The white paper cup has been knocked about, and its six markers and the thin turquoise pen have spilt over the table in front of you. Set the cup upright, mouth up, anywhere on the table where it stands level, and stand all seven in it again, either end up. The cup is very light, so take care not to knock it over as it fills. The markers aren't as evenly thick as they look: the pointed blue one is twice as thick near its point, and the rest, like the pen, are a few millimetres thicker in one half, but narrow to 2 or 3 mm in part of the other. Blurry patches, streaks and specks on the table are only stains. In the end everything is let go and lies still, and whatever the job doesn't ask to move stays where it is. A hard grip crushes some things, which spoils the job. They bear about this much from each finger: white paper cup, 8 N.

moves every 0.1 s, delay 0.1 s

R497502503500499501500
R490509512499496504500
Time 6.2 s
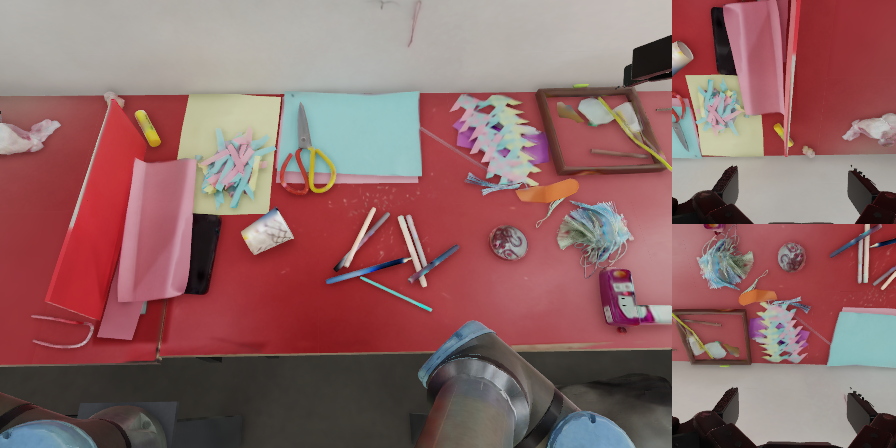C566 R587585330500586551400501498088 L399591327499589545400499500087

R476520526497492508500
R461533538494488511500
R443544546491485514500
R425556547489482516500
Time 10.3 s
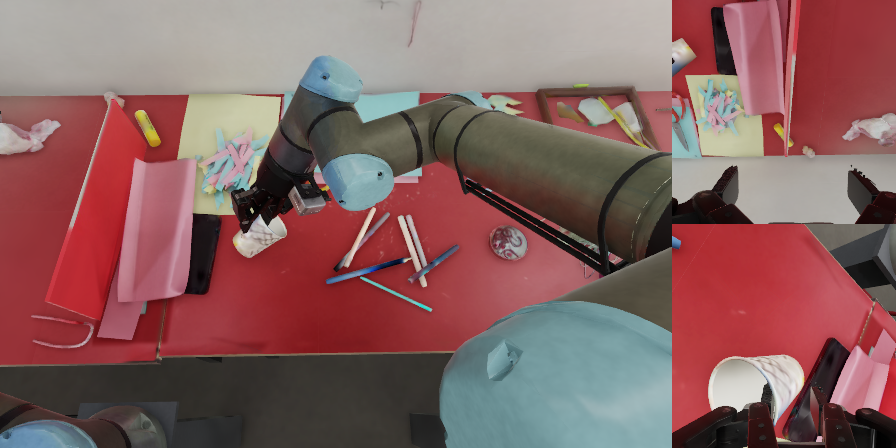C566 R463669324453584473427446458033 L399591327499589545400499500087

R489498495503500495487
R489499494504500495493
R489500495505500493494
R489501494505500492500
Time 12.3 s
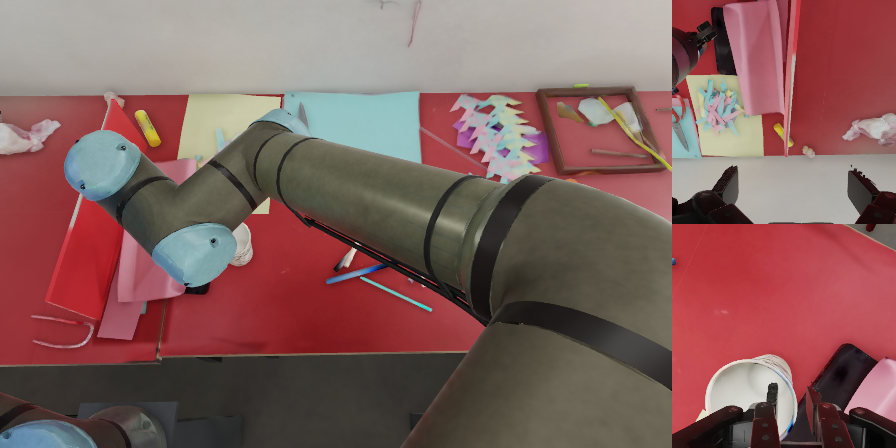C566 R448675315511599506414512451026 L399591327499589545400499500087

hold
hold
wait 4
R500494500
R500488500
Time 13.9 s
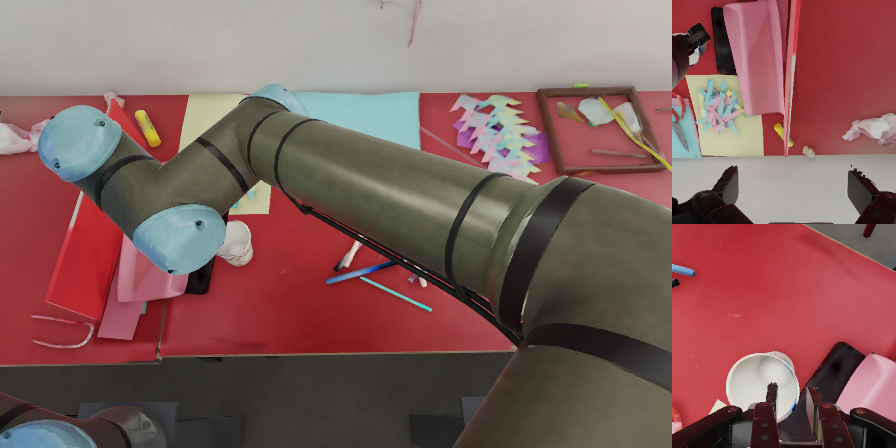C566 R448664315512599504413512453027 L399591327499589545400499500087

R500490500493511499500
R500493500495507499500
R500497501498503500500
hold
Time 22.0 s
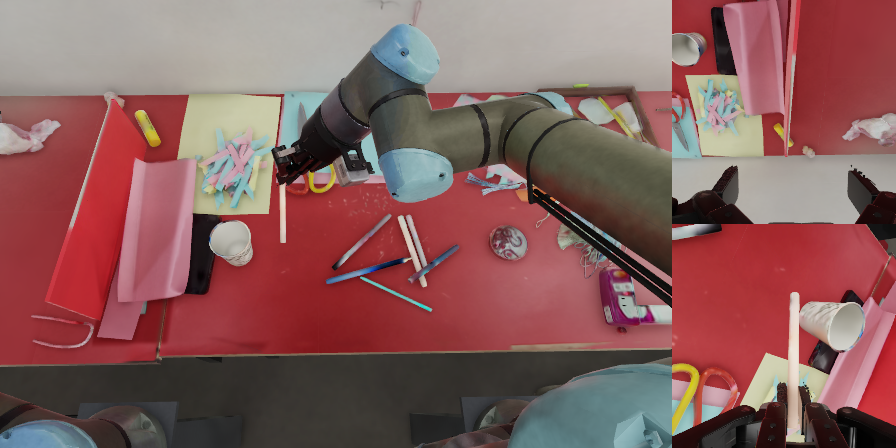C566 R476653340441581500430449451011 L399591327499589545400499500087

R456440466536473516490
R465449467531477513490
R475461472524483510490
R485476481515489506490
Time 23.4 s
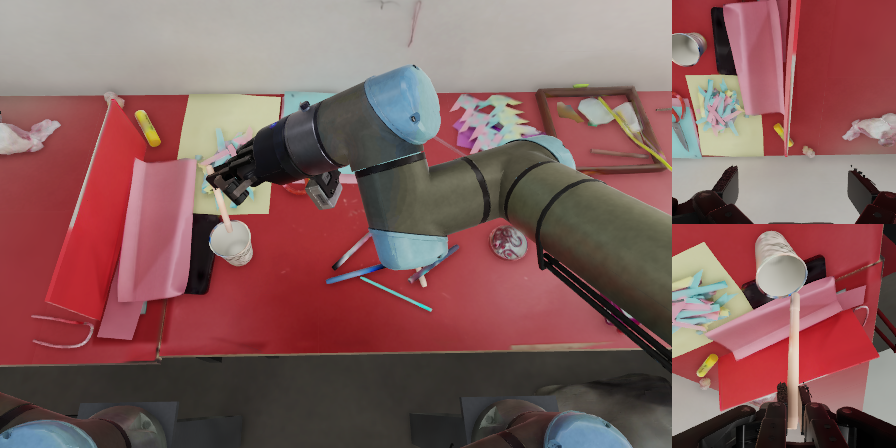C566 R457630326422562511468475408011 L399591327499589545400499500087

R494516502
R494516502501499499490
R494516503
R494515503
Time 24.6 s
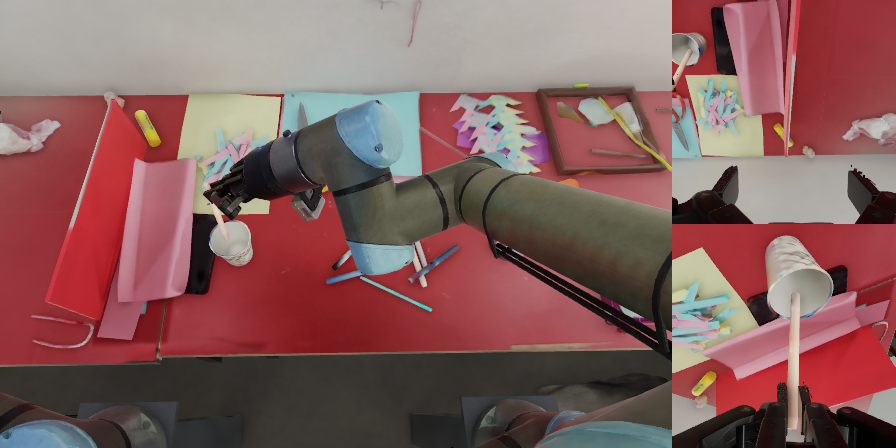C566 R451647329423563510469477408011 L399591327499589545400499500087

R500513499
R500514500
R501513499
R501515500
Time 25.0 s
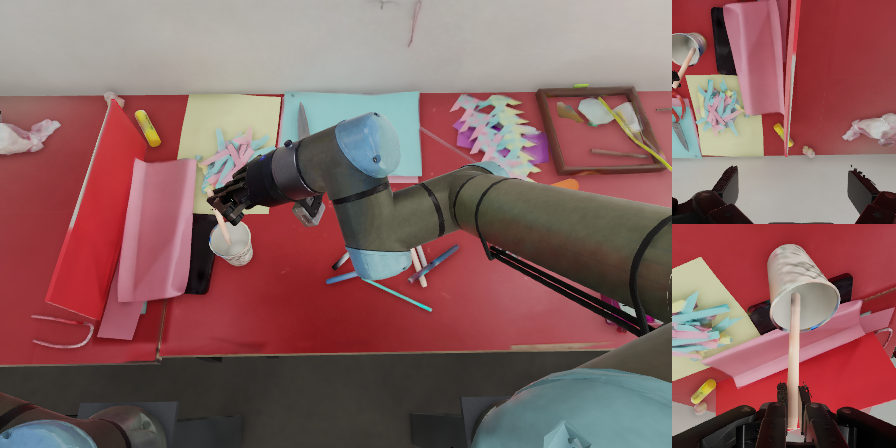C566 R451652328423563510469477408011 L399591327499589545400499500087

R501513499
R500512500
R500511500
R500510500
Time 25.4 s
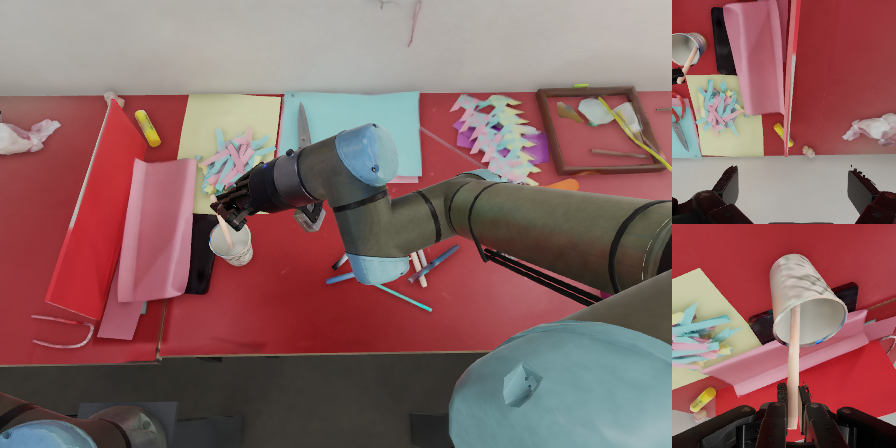C566 R451656328423563510469477408011 L399591327499589545400499500087

R501509500
R501506499
R501503500500500500516
R500501500500500500516
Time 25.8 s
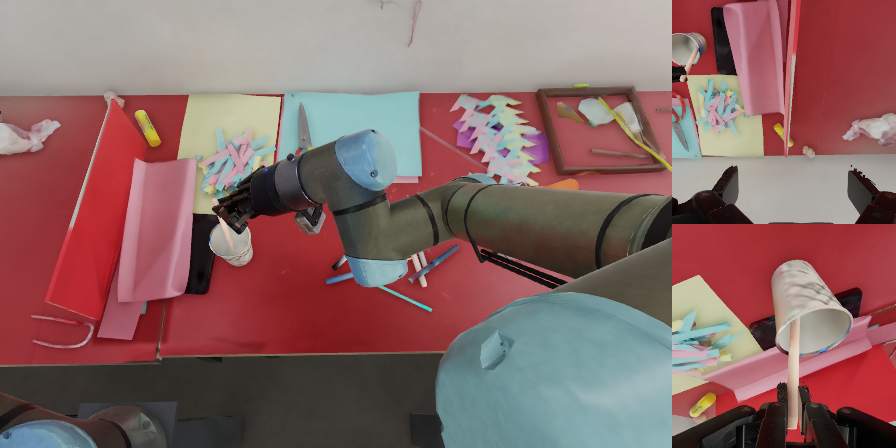C566 R451659328423563510469477408011 L399591327499589545400499500087

R500501500500500500516
R500500500500500500506
hold
hold
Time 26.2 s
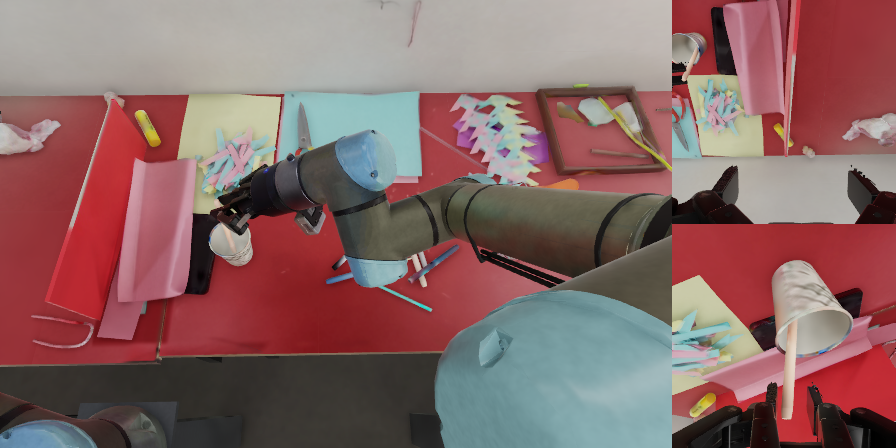C566 R451659328423563510469477408027 L399591327499589545400499500087

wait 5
R503495500
R506490499
R509486499
R509486499
R506490499
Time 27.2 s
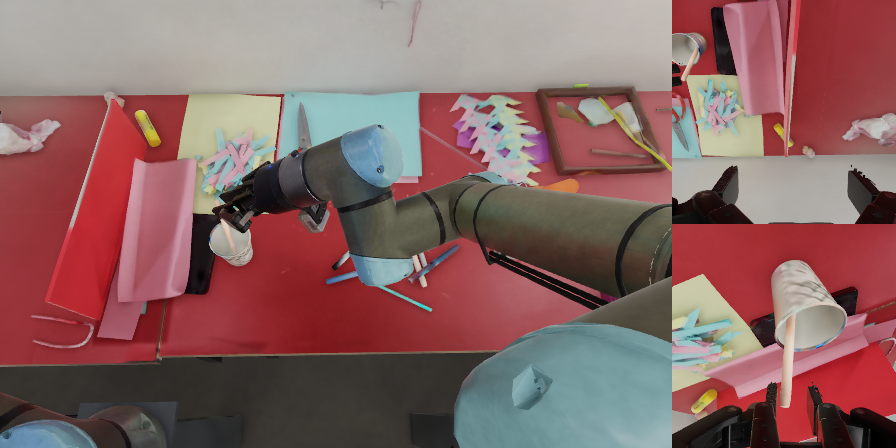C566 R453656328423563510469478408027 L399591327499589545400499500087

R503495499
hold
hold
hold
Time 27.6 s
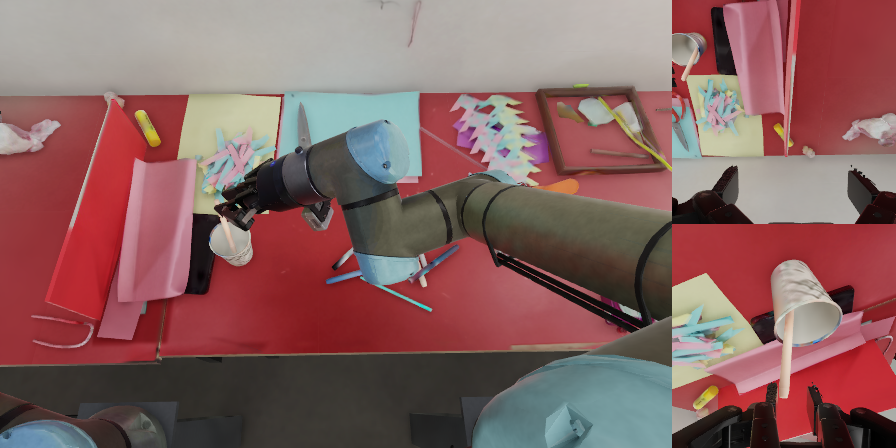C566 R454654328423563510469477408027 L399591327499589545400499500087

R504502503498502500500
R513507510494506498500
R528515520487513496500
R544523529481519493500
R559528533476526491500
R572532533471530490500
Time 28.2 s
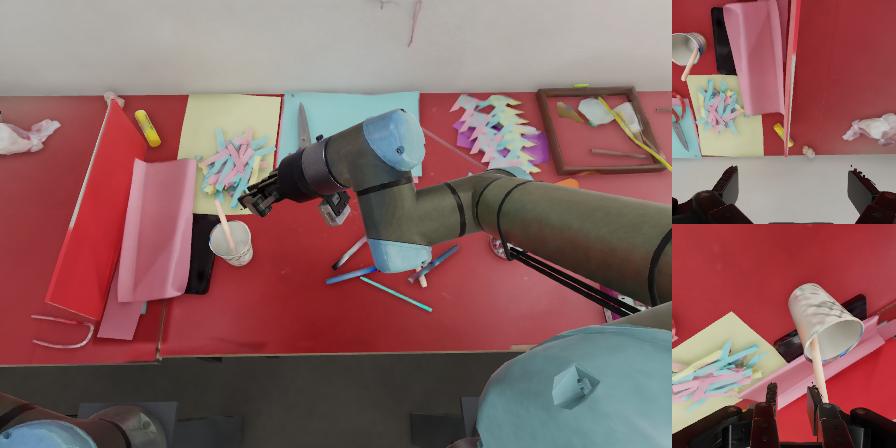C566 R466660335429569511452464420027 L399591327499589545400499500087

R584535528467535489500
R593535520464538489500
R597533509463540489500
R598529497462541489500
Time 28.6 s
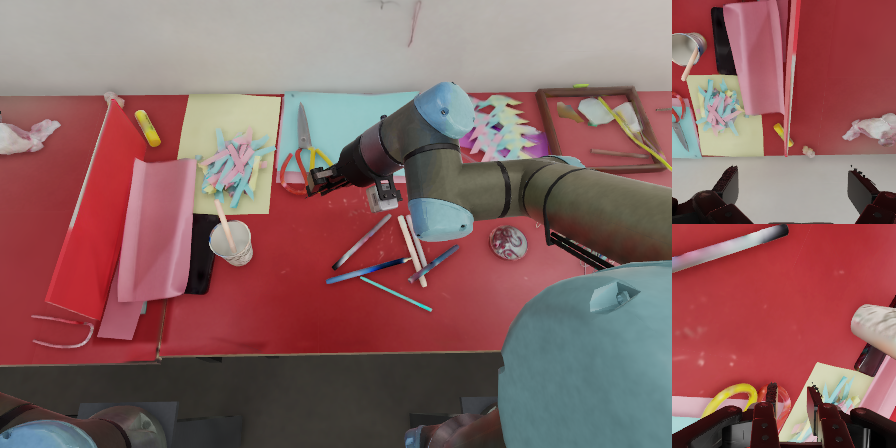C566 R496673344444583507420449468027 L399591327499589545400499500087

R596525486462541490500
R591519475462540490500
R582513468463537491500
R571506463465534492500
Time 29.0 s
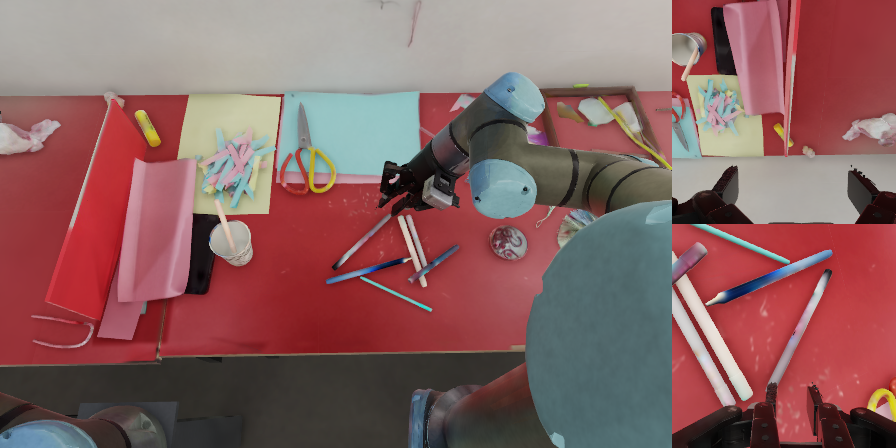C566 R530681338455589491415461535027 L399591327499589545400499500087

R560501461469530493500
R549497462473526494500
R538495467478521495500
R527495475483516496500
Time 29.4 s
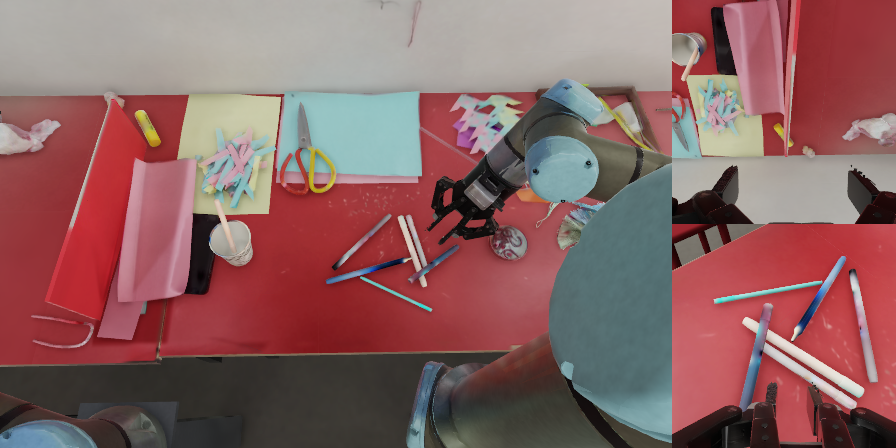C566 R551682324456585473433489574027 L399591327499589545400499500087

R516496484490509498500
R507498493495504499500
R502499499
hold
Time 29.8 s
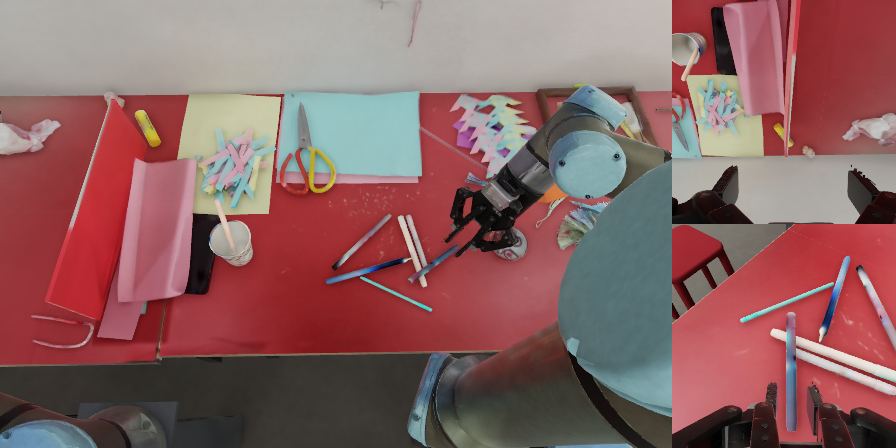C566 R557681319454583467442500581027 L399591327499589545400499500087

hold
hold
R500506500
R500512500
R500517500
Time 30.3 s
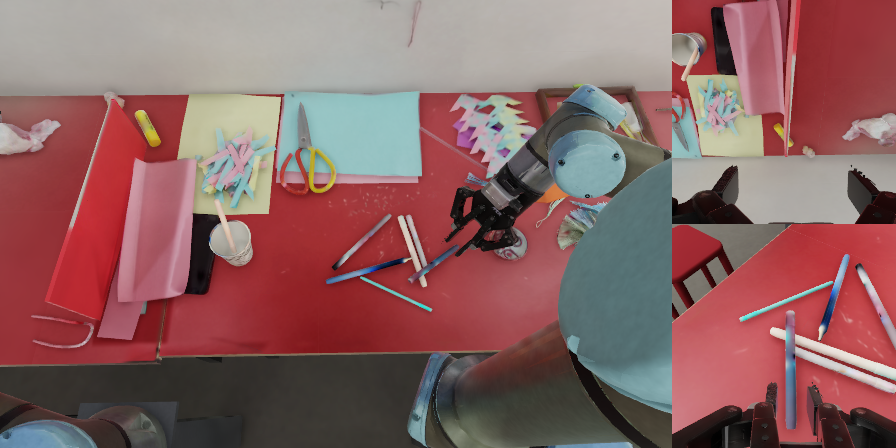C566 R557682319455583467442500581027 L399591327499589545400499500087

R500515500
R500512500
R500510500
R500507499
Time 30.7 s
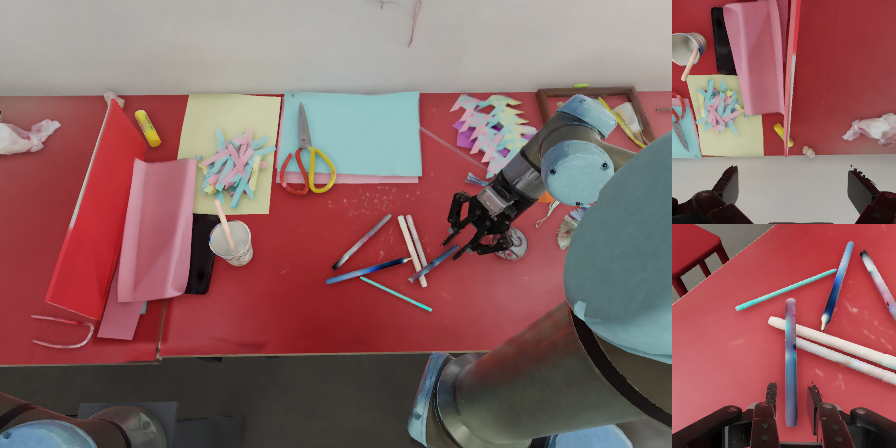C566 R557687319455583467442500581027 L399591327499589545400499500087

R499505499
R499502499500500500474
R500501500500500500474
R500500500500500500475
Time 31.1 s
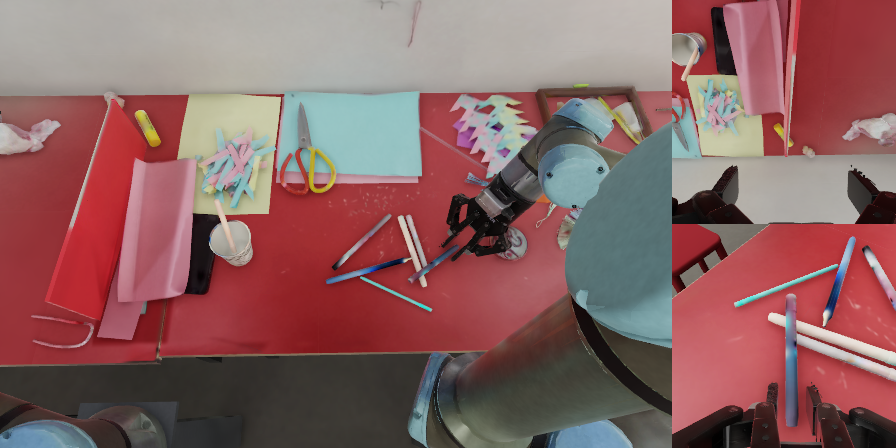C566 R557688319455583467442500581020 L399591327499589545400499500087

R500500500500500500487
R500500500500500500487
R500500500500500500487
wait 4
R500494500
R500488500
R500483500
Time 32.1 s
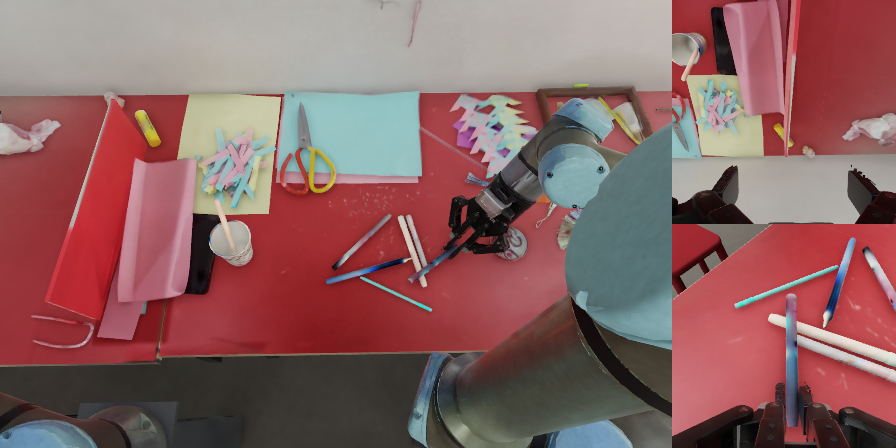C566 R557687319455583467442501581014 L399591327499589545400499500087

R500487500
R500487501505495502490
R500486501509491503490
R500486501510490504490
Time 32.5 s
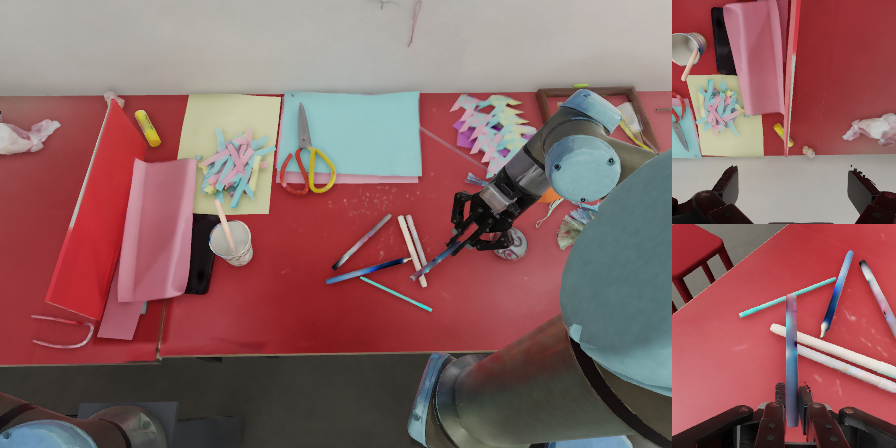C566 R557682319455583468439497579014 L399591327499589545400499500087

R500493500505495502490
R500498500
hold
hold
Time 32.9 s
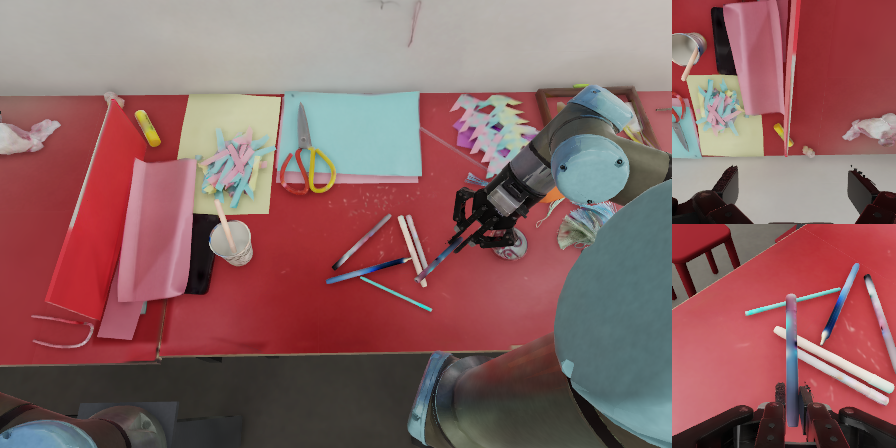C566 R557680319455584471434491575014 L399591327499589545400499500087

R499500501501499500490
R494499505504496501490
R486498511509491503490
R477496517514486505490
R470495521518482506490
R462492524521478507490
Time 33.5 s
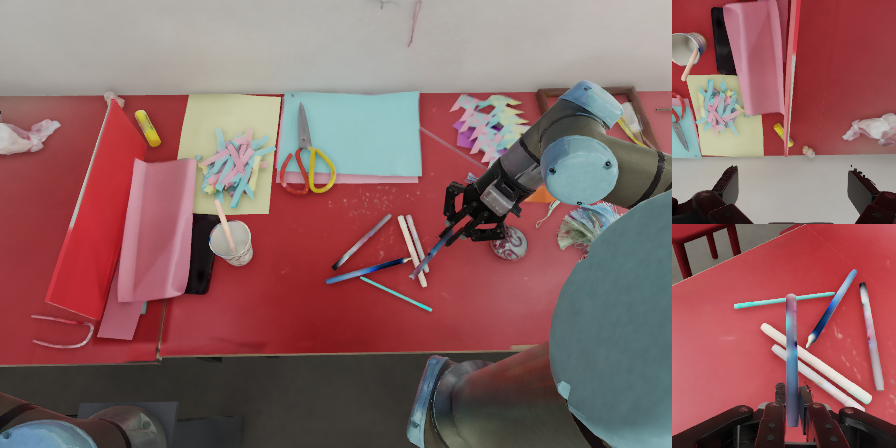C566 R551679323454586475426479565014 L399591327499589545400499500087

R454489526525473508490
R446485527528469510490
R439481525531467511490
R433477521532465511490
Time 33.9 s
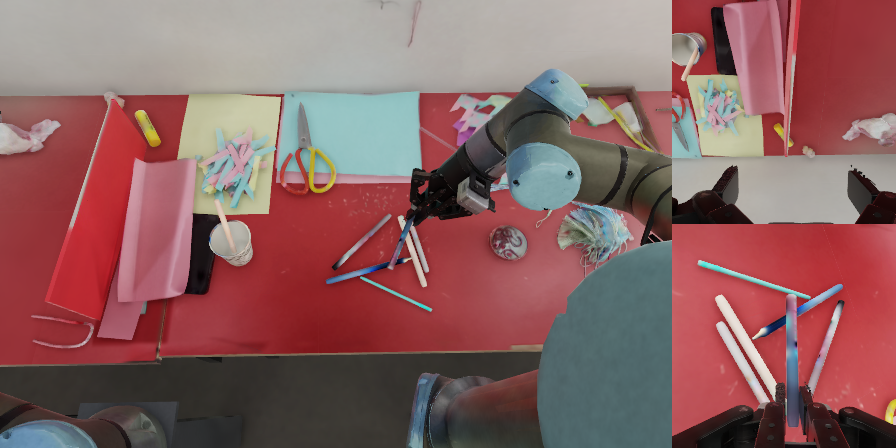C566 R534675332451586487414456526014 L399591327499589545400499500087

R427472516534463511490
R423468510535461511490
R420464503537460512490
R419461494537460513490
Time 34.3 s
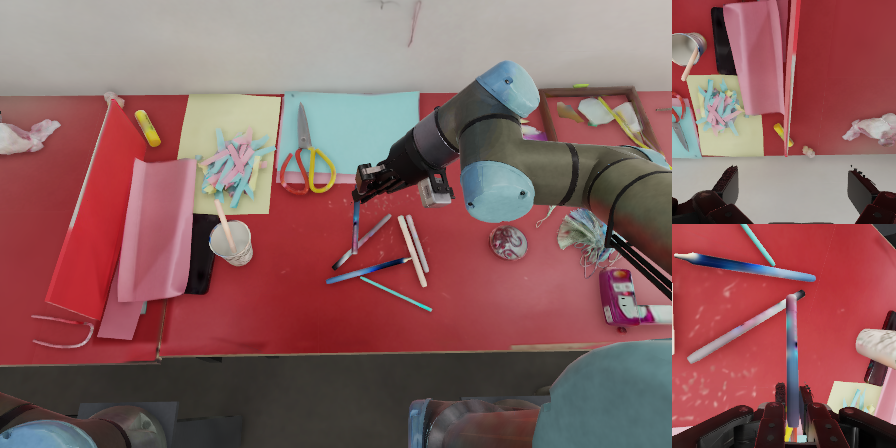C566 R508665338442582498424446465014 L399591327499589545400499500087

R420459486536460513490
R423458478535462513490
R428458473534464513490
R434459468533467513490
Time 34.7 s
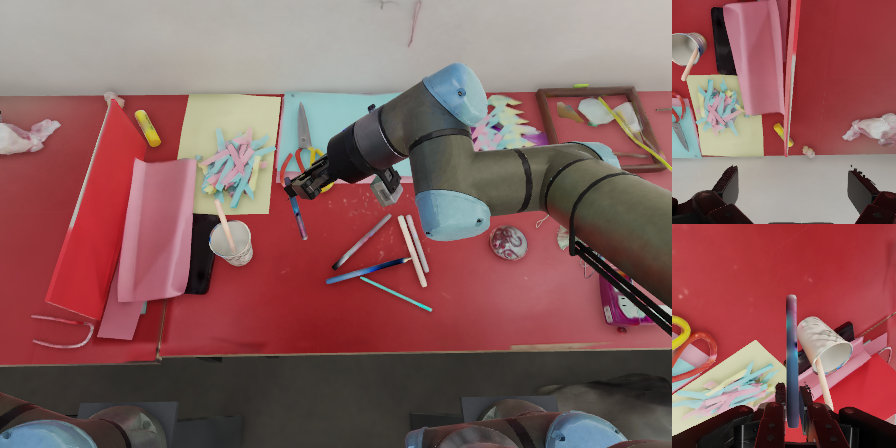C566 R479650332429571501463465414014 L399591327499589545400499500087

R441461464530470512490
R449464464527474512490
R458469465523477511490
R468475470519482509490
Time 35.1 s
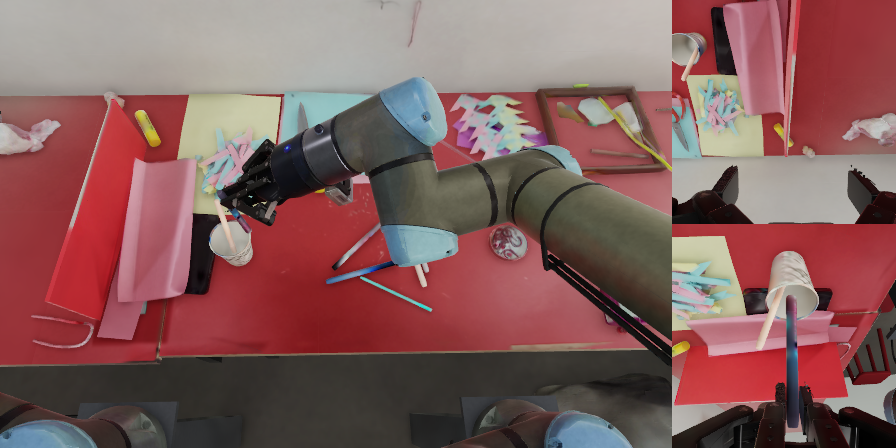C566 R458637320419559498501497400014 L399591327499589545400499500087

R477481477514486506490
R486488486508492504490
R494494494504496502490
R498498498
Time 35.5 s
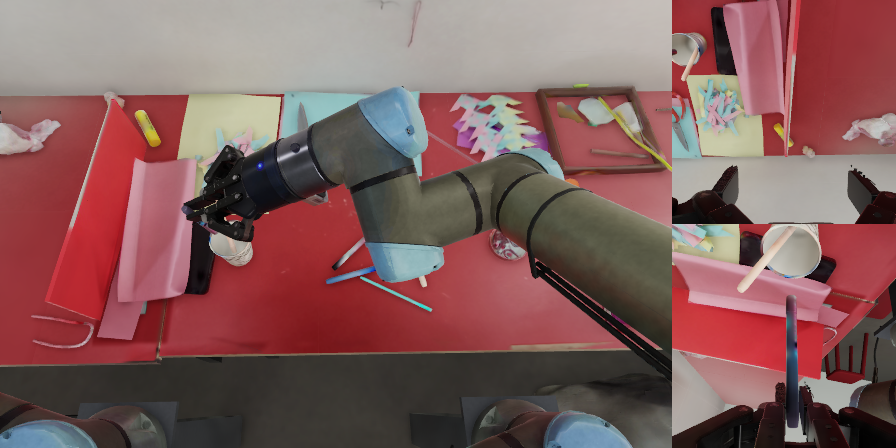C566 R451630313416553493517514402014 L399591327499589545400499500087

hold
hold
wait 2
R500507500
R500512500
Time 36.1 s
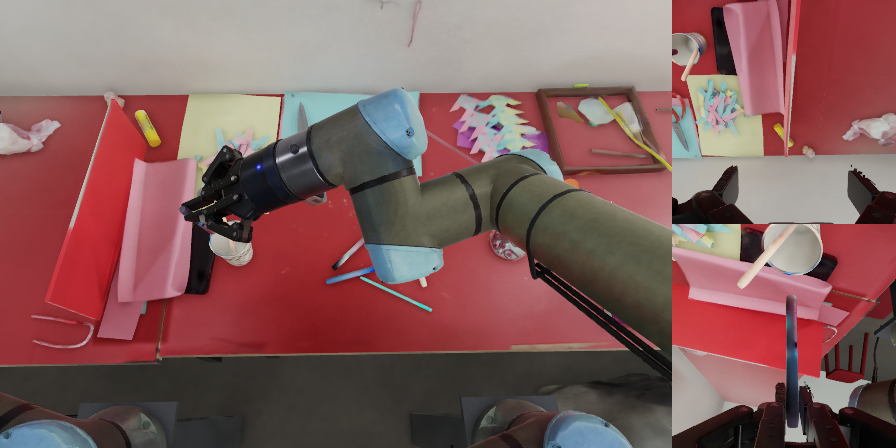C566 R450630312415553493517515403014 L399591327499589545400499500087

R501517500
R501517500
R501517500
R500514501
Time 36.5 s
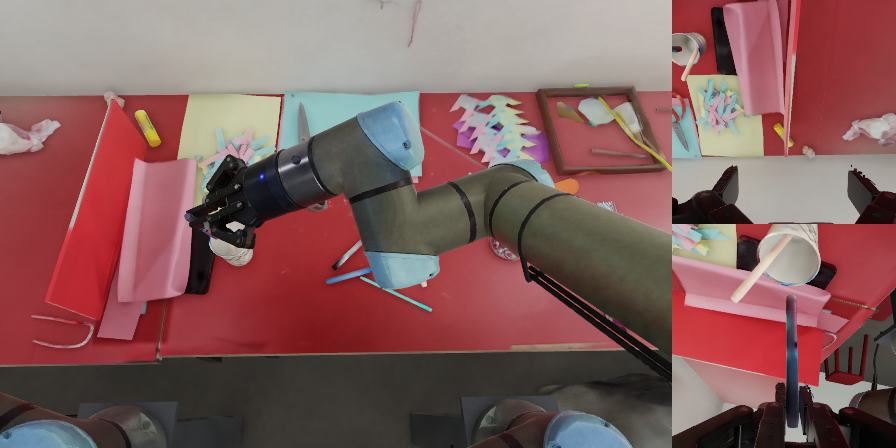C566 R451636312416553493517515403014 L399591327499589545400499500087

R500514501
R501515501
R501517500
R501517501
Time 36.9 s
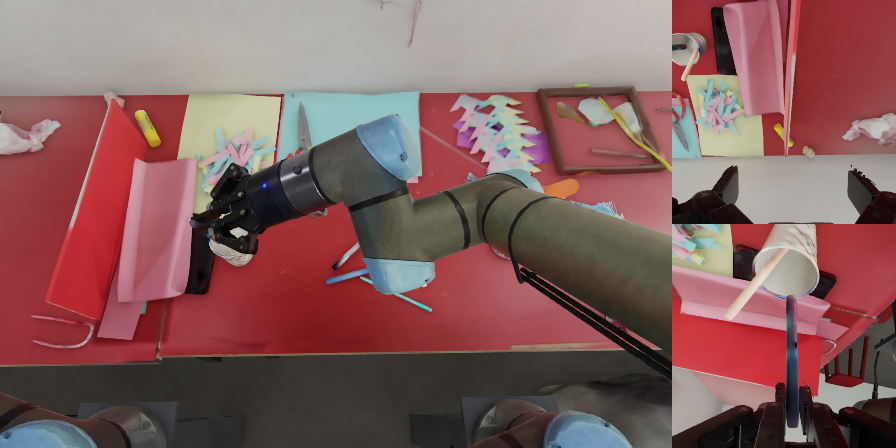C566 R451641312416553493517515403014 L399591327499589545400499500087

R500517501
R501515501
R501514500
R501515500
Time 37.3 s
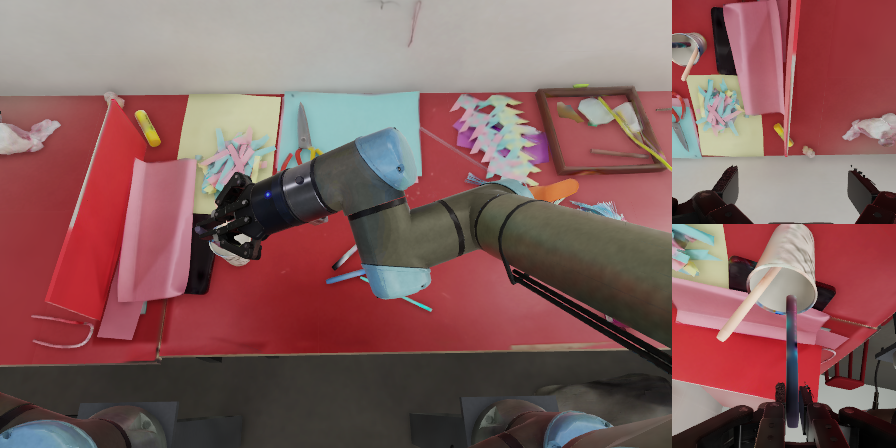C566 R451647312416553493517515403014 L399591327499589545400499500087

R500517501
R500517501
R500513501
R500512500
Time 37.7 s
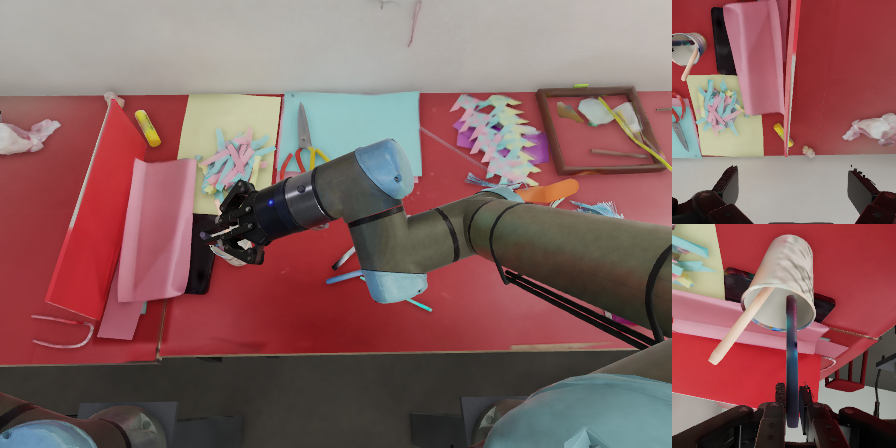C566 R451652312416553493517515403014 L399591327499589545400499500087

R500512500
R500514500
R500513500
R500512500
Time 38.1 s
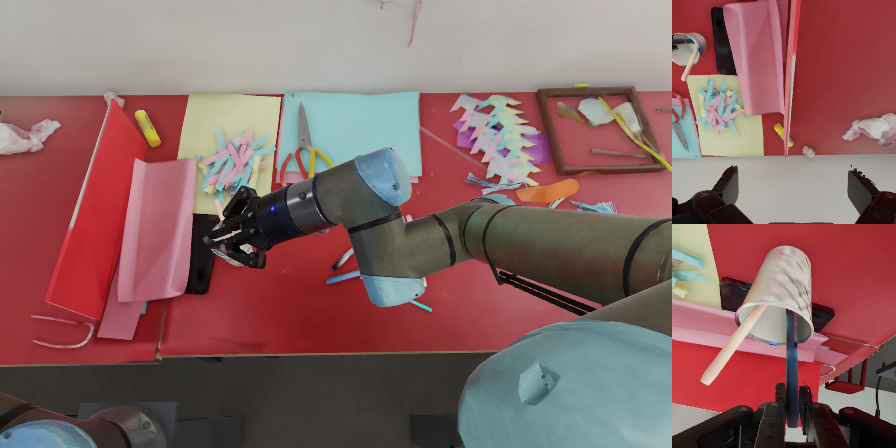C566 R451657312416553494517515403014 L399591327499589545400499500087

R500510500
R500509500
R500508500
R500506500
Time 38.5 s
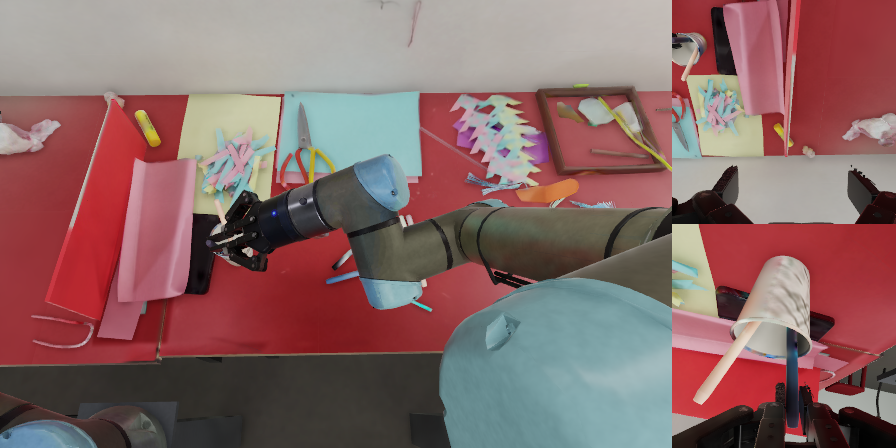C566 R451660312416553494517515403014 L399591327499589545400499500087

R500503500500500499514
R500501500500500499513
R500500500500500499513
R500499501500500500505
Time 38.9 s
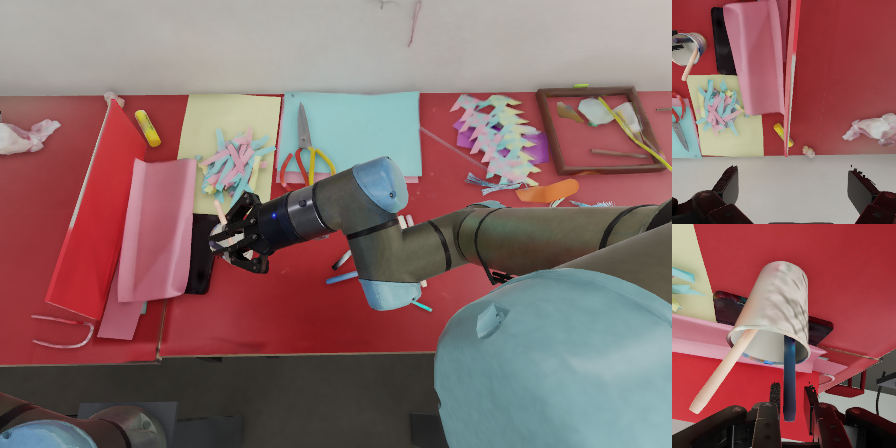C566 R451662312416554493517515403024 L399591327499589545400499500087

hold
hold
hold
hold
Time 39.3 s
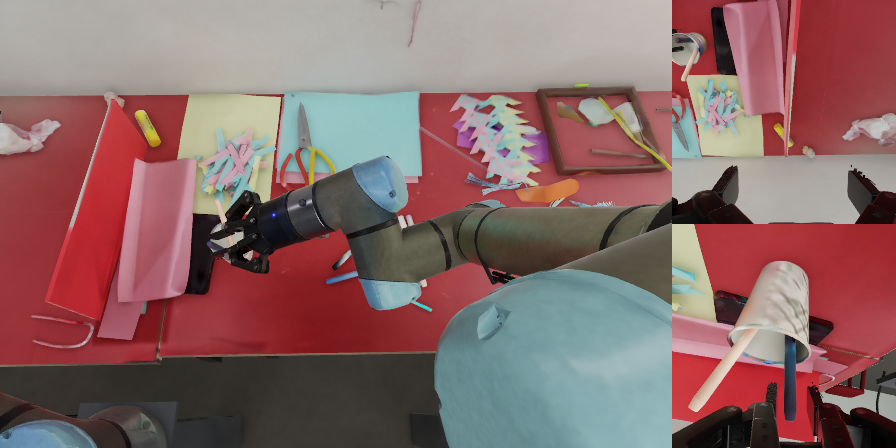C566 R451661312416554493517515403027 L399591327499589545400499500087

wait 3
R504495501
R507490501
R509486501
R509487500
R507491500
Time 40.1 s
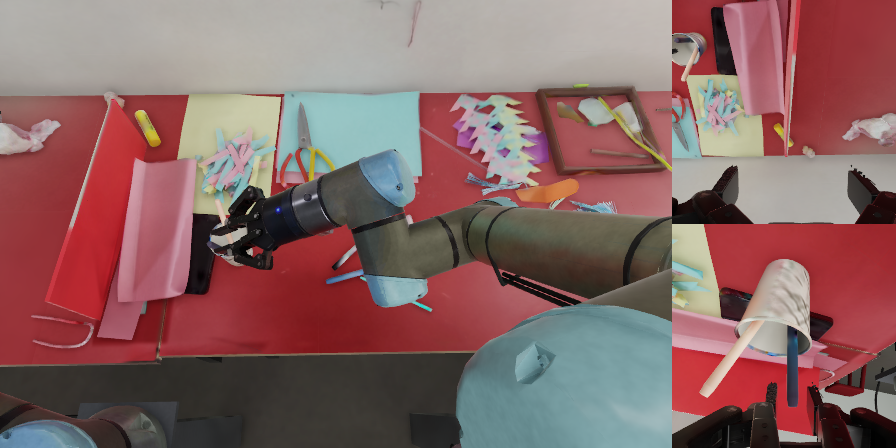C566 R453658313416554493517515403027 L399591327499589545400499500087

R504496499
hold
hold
hold
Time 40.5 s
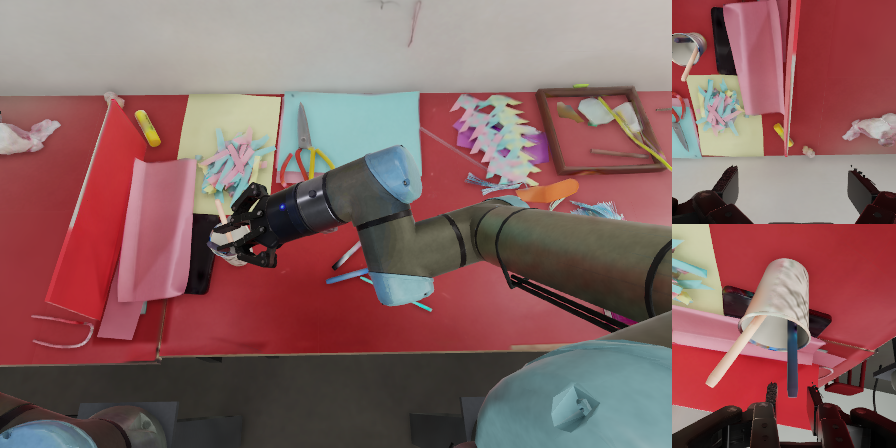C566 R454656312416554494517515403027 L399591327499589545400499500087

hold
R501501500501500500500
R503502501503499499500
R507504503505498498500
R512506505508498496500
R516508507510497495500
R520510508513496493500
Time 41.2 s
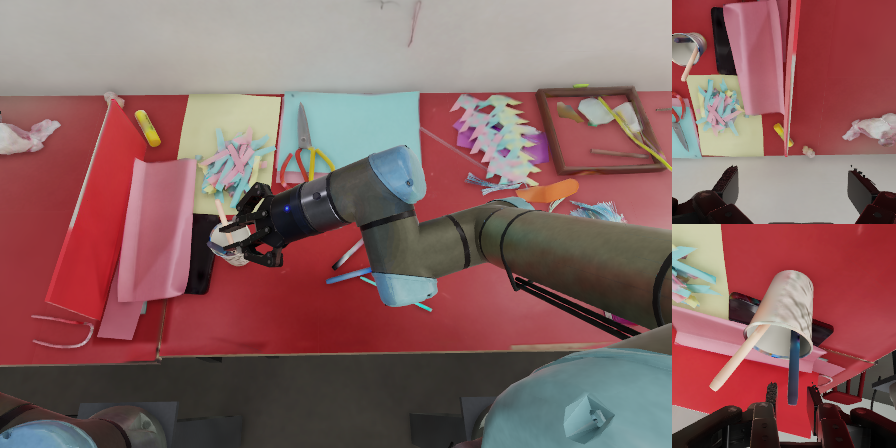C566 R457658314418557496520521404027 L399591327499589545400499500087

R524512508515494491500
R528513508516493490500
R532514508517492489500
R535515508518491488500
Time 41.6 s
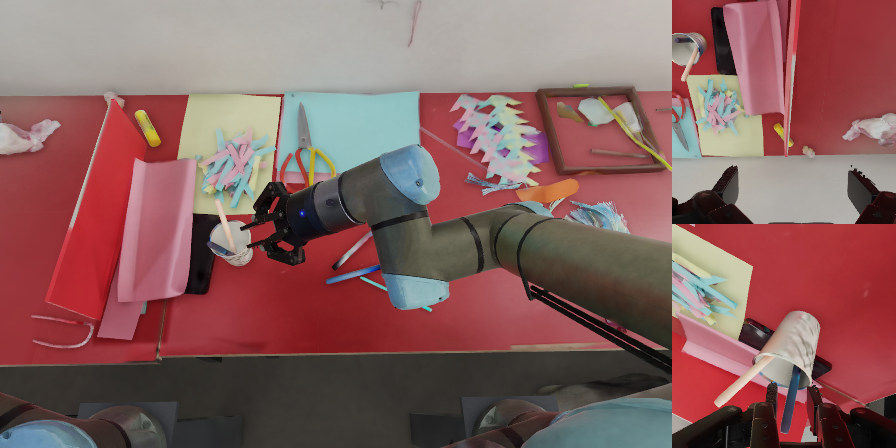C566 R466662317425566501530536412027 L399591327499589545400499500087

R539516506518489486500
R542517504518487485500
R544517503517486484500
R546517501517485483500
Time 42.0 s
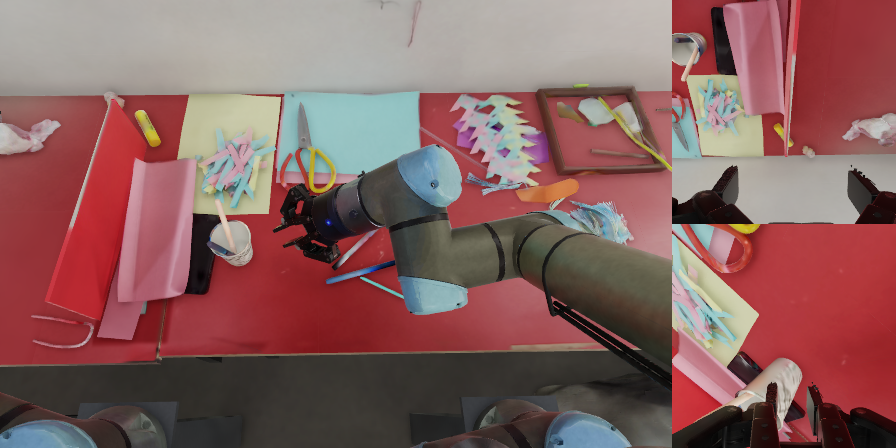C566 R480667319436577508549548427027 L399591327499589545400499500087

R547516499516483483500
R549515496515482482500
R550515494513481482500
R550514492511480481500
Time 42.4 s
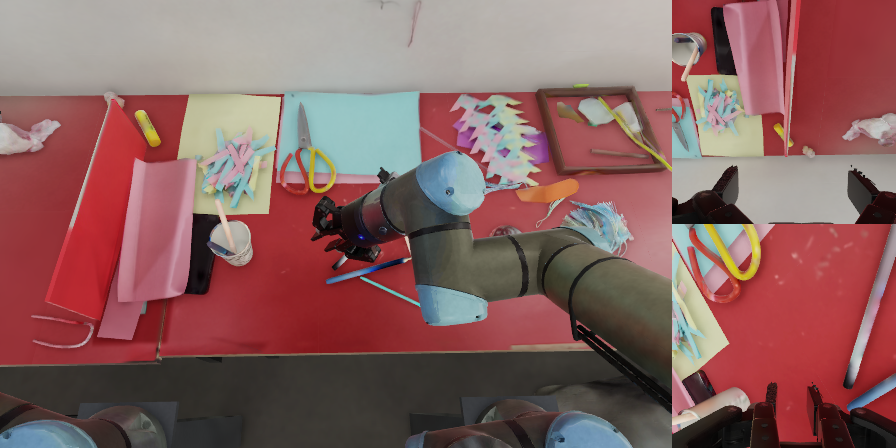C566 R497673318452587512573547450027 L399591327499589545400499500087

R549513491509479482500
R548511489507479482500
R547511487506480483500
R545510486504480484500
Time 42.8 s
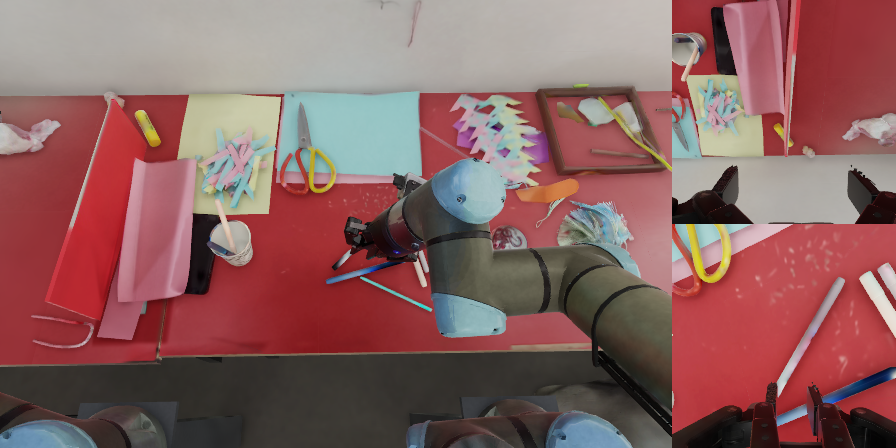C566 R515678315470594512592532477027 L399591327499589545400499500087

R542509485503480485500
R539507485501481486500
R535505485501482487500
R532504486500484489500
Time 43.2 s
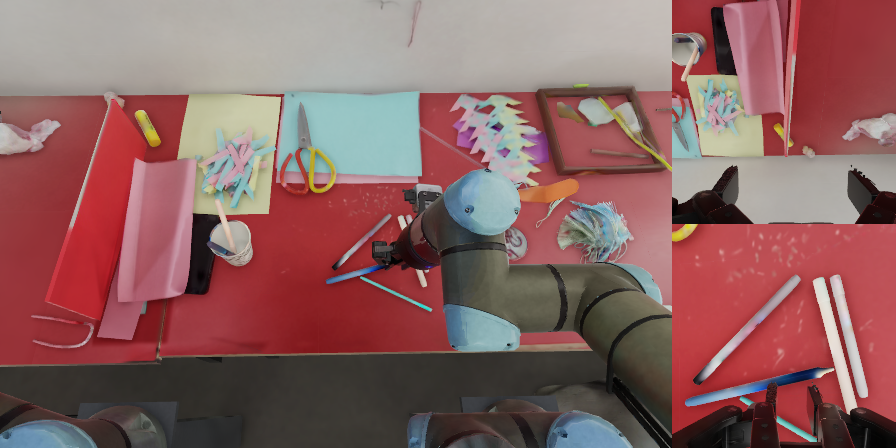C566 R530681310485598510599515501027 L399591327499589545400499500087

R528504487499485490500
R524504488498488492500
R518503490498490493500
R513501493499493495500
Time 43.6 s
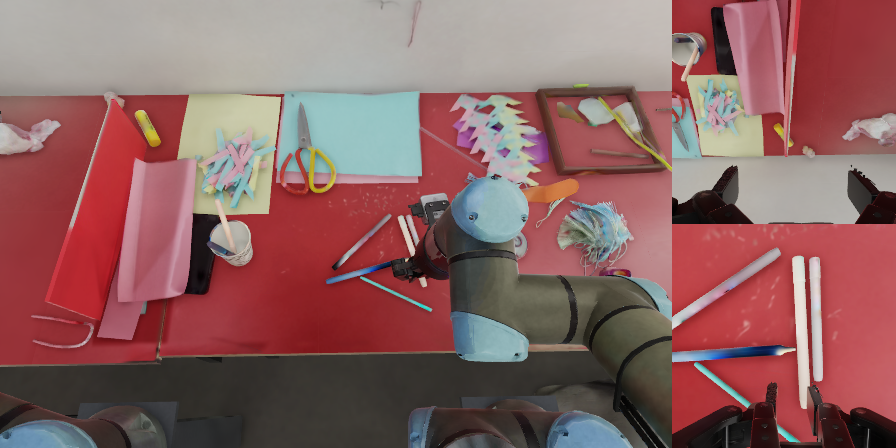C566 R540682305495600507598503519027 L399591327499589545400499500087

R508501496499496497500
R504500498
R501501499
hold
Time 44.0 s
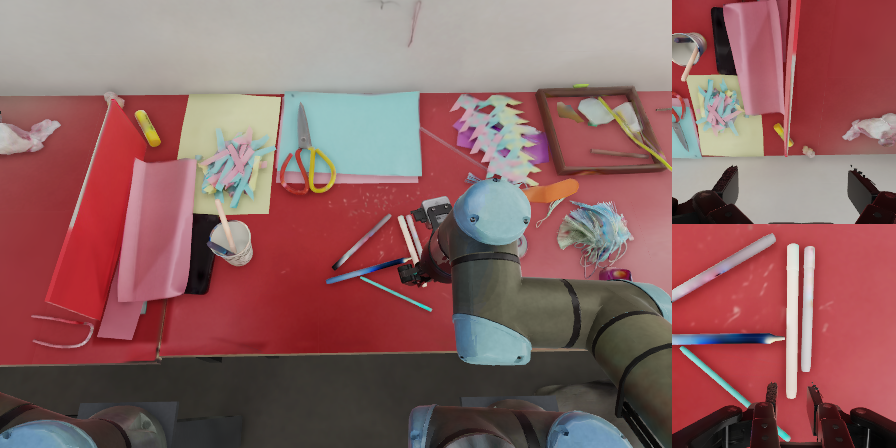C566 R543682304498600506597500524027 L399591327499589545400499500087

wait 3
R500506499
R500512499
R500516499
R501514500
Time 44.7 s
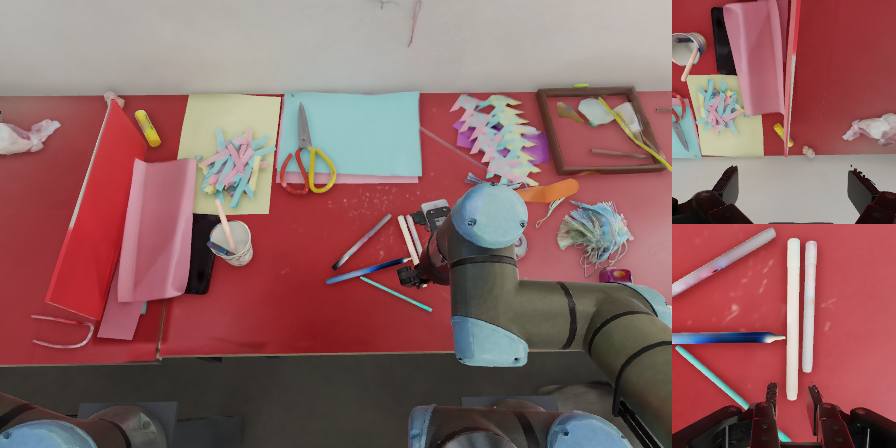C566 R543685304498600506597500524027 L399591327499589545400499500087

R501511500
R500509500
R500507500
R500505500
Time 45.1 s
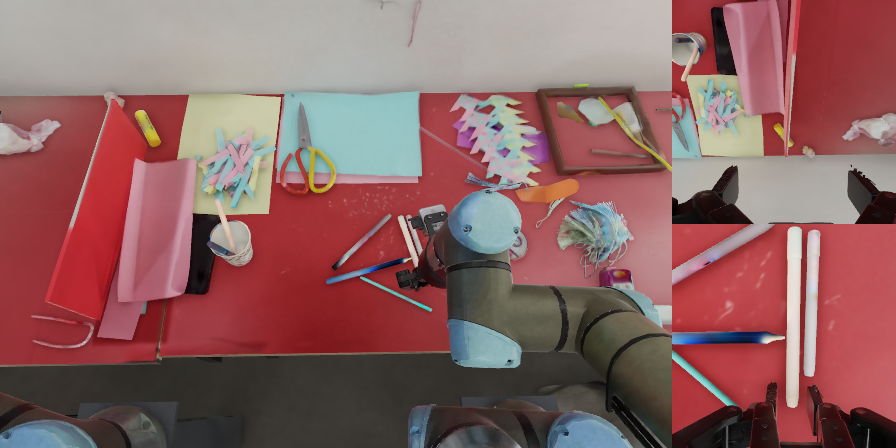C566 R543689304498600506597500524027 L399591327499589545400499500087

R500502500500500500474
R500501501500500500474
R500500501500500500475
R500500501501500500490
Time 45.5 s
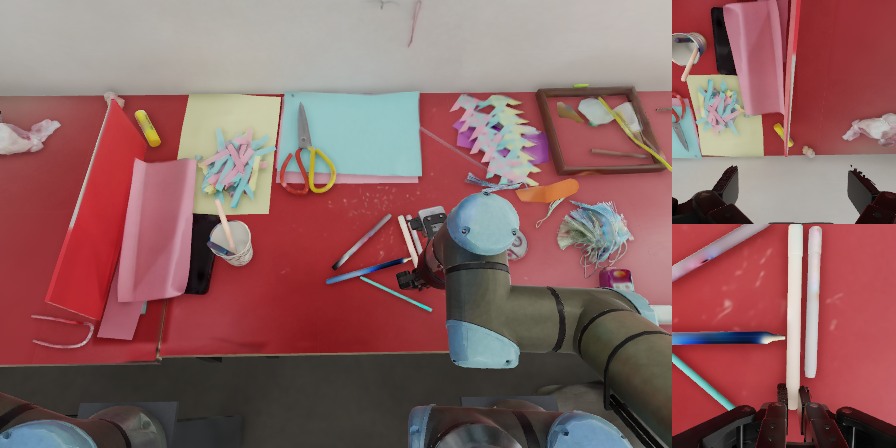C566 R543690304498600506597500524010 L399591327499589545400499500087

R500500500500500500490
R500500500500500500490
hold
hold
